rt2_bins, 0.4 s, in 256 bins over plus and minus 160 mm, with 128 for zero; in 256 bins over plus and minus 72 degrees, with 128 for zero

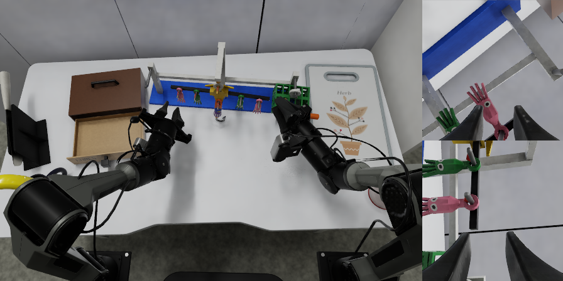R 382 -145 177, 83 55 -7, 13 -6 99, 29. L 402 138 137, 92 -5 -38, 27 78 57, 26. Camera 3 -5 844, 40 4 -92, 0 -100 -4

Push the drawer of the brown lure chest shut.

0 128 128 129 128 128 128 179 128 128 128 128 128 128 189
